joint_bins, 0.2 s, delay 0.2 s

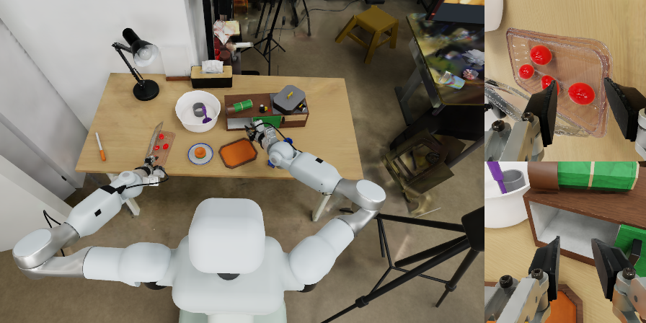R joints 15 43 -59 98 89 -16 24, 686 -58 136, 79 43 -44, 48 -88 1, 30. L joints -14 -3 67 -114 2 21 21, 528 376 49, 74 -7 -67, -66 7 -75, 39. Camera -146 -24 1243, 50 -1 -87, 2 -100 2

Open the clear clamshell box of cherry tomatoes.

117 144 135 113 127 136 154 79 128 128 128 128 128 128 128 105
